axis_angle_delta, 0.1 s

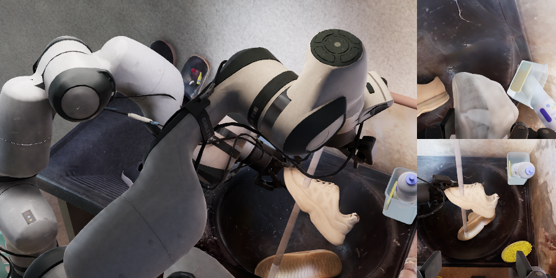R 289 -340 411, 42 1 -91, 0 -100 -1, 89. L 519 -212 83, 34 -72 -60, 46 -43 78, 62. Camera -465 -487 1085, 66 37 -65, 49 -87 0

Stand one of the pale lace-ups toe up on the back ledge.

right position: 0.0 0.0 0.0; rotation: -0.83 0.30 0.48 0.1; gripper: 8.9
left position: -1.6 0.7 1.0; rotation: -0.74 0.17 -0.66 2.2; gripper: 2.6
